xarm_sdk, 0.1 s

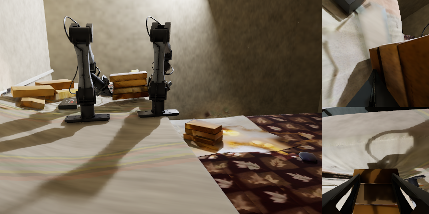R 294 -169 290, 5 53 -84, -100 4 -4, 71. L 288 58 271, 37 -64 -68, -21 -77 61, 0. Camera -1151 50 559, 95 -19 -25, -20 -98 0
right.set_servo_cartesian([293.6, -169.4, 290.0, -177.4, 32.3, -90.8])
right.set_gripper_position(612)
left.set_servo_cartesian([288.5, 58.4, 271.3, 138.1, -24.4, 5.0])
left.set_gripper_position(0)

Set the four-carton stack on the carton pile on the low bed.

right.set_servo_cartesian([278.2, -176.3, 334.5, -172.5, 43.6, -93.3])
left.set_servo_cartesian([279.5, -16.5, 335.4, 130.5, -26.3, -3.2])
